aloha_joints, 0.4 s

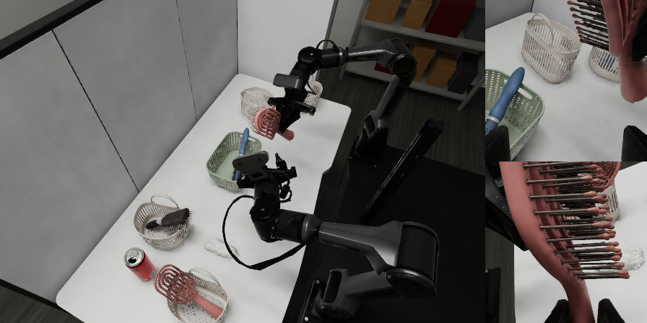R joints 27 89 -75 66 58 -71, 276 -7 318, 9 91 -41, 94 -21 -26, 12. L joints 0 73 -45 -82 63 91, 272 107 299, 35 -89 -30, -85 -43 29, 55. Camera 137 558 897, 25 -56 -79, -91 -41 0
[0.000, 1.266, -0.783, -1.439, 1.092, 1.586, 0.55, 0.464, 1.554, -1.312, 1.156, 1.007, -1.232, 0.12]

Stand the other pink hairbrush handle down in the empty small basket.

[-0.247, 1.303, -0.961, -1.454, 1.121, 1.299, 0.55, 0.424, 1.408, -1.178, 1.511, 0.979, -1.300, 0.00]
